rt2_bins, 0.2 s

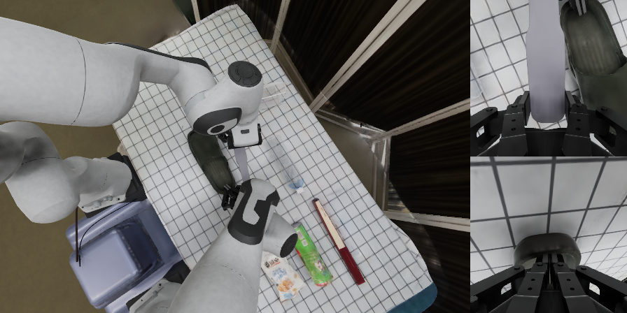R 360 0 31, -21 62 -75, -97 -7 21, 1. L 470 119 129, -12 -15 -98, -93 36 6, 35. Camera 379 -25 861, 8 14 -99, 87 -50 0

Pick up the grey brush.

0 128 128 131 128 128 128 255 143 124 108 148 115 159 254
